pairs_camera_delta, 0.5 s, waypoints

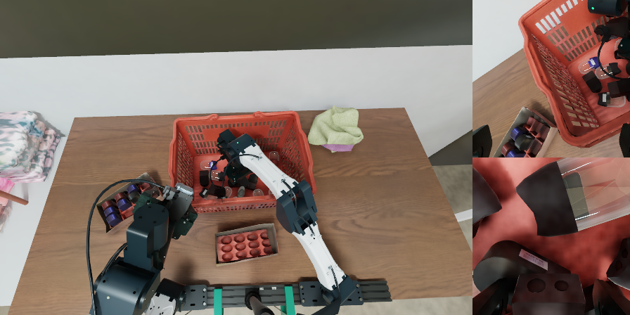R 11 76 944, -1 45 90, 81 -51 27, 58. L -165 102 595, -2 -48 88, 86 44 26, 88. Camera 916, 0 -46 -89

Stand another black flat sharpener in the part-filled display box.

R: position x=-1 y=-1 z=-1 rotation rx=+0.2 ry=-0.1 rz=+0.1 grip=-23 | L: position x=+0 y=+0 z=+0 grip=+1
